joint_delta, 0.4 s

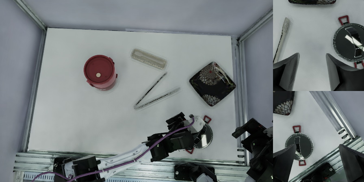R joints -36 61 71 -62 0 0, 200 -449 256, 51 -37 -78, -58 -81 1, 89. L joints -71 121 99 -17 -22 -11, 249 -208 158, 61 -56 -56, -72 -69 -8, 55. Camera 197 -1 1009, 21 1 -98, 6 -100 0

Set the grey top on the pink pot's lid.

R500500500500500500501 L448597622520428454501
